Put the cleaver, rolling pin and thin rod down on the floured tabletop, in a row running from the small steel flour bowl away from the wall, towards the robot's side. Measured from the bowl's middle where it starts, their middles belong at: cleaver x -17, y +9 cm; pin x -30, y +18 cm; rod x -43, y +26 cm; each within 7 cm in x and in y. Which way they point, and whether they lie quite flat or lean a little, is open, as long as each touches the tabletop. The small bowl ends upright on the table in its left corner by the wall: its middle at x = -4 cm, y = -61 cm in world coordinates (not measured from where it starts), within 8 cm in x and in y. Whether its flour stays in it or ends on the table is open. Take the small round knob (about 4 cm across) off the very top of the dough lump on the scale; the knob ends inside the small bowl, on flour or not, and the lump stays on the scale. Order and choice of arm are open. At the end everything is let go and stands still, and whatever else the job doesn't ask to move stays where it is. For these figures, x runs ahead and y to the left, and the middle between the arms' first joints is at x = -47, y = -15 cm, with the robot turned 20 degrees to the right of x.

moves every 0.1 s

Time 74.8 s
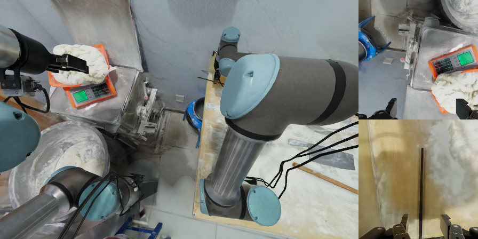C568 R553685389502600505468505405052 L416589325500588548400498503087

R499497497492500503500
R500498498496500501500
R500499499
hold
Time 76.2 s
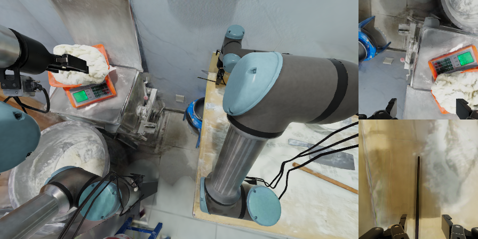C568 R557686386500600499468499405054 L416589325500588548400498503087

R521501491501501500494
R520501491
R521501492500501500495
R521501493
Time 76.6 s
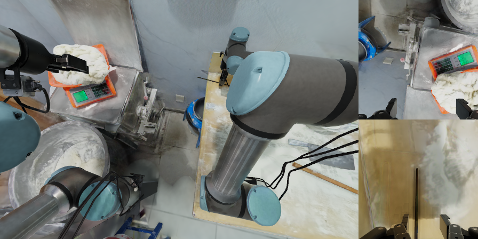C568 R561686384500600500468500405049 L416589325500588548400498503087

R519504497
R517506501
R513507503
R509508504
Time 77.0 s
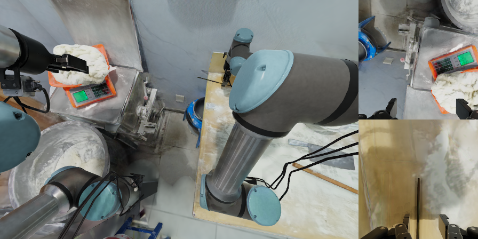C568 R566687384500600499467500406046 L416589325500588548400498503087

R506511505
R504513506
R502514505
R501513504
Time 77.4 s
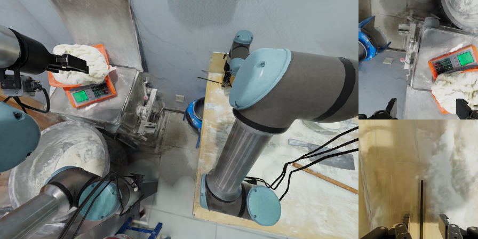C568 R567690385500600499467499406046 L416589325500588548400498503087

R501511503
R501509502
R501506501500501500460
R501503501500501500460
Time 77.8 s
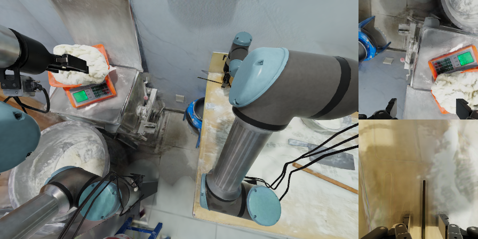C568 R567692386500600499467499406046 L416589325500588548400498503087

R500502500500501500460
hold
R500500500500500500466
R500501499500500500481
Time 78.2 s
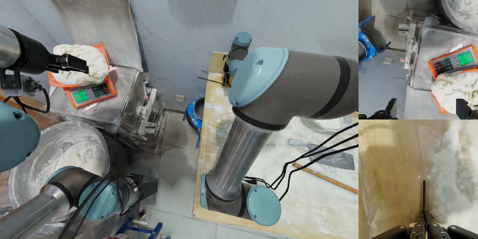C568 R567693386500600500466500406006 L416589325500588548400498503087

R500500499500500500495
R500500499500500500495
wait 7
R500495499
R500490499
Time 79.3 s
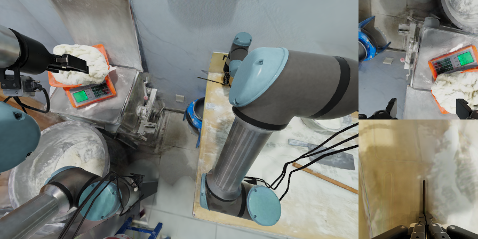C568 R567693386500600499466500406004 L416589325500588548400498503087

R500485498
R500481497
R500479495
R501479492
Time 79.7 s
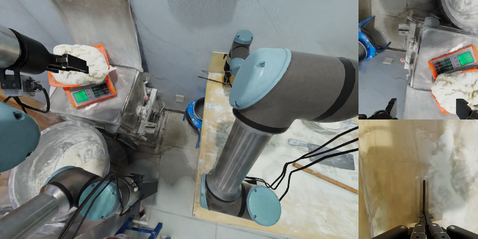C568 R567689385500600499466499406004 L416589325500588548400498503087

R501481489
R500482486
R500484485
R500484484
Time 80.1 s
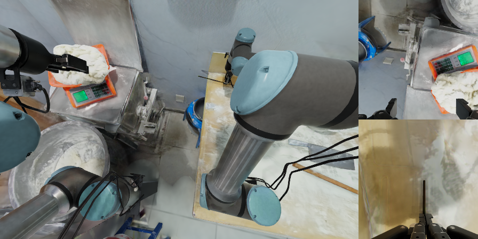C568 R567685382500600499466499406004 L416589325500588548400498503087

R500488488
R500491491
R500494495
R500496497
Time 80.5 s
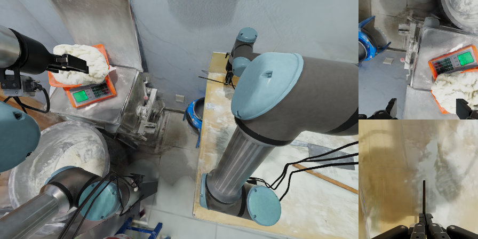C568 R567683379500600499466499406004 L416589325500588548400498503087

R501497499
R501498500
hold
hold
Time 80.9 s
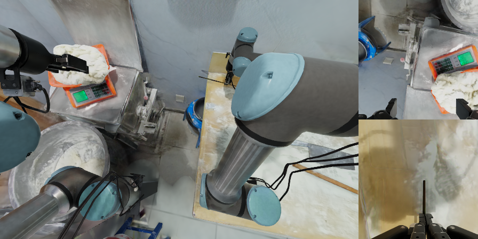C568 R567683379500600500466500406004 L416589325500588548400498503087

hold
R506499498
R524496491
R551491480
R582486465500499500496
R609482447
